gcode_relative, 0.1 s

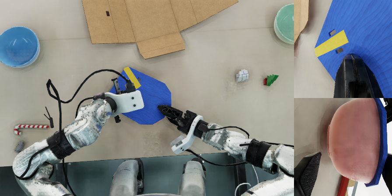R 271 -48 56, 50 79 -36, 16 33 93, 72. L 330 53 59, 48 -48 -74, -88 -21 -44, 0. Camera 140 12 826, 22 -1 -98, -5 -100 0

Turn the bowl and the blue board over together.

T1 G91 G1 X1.5 Y1.6 Z-1.2 A0.0 B0.0 C0.0 S71.9
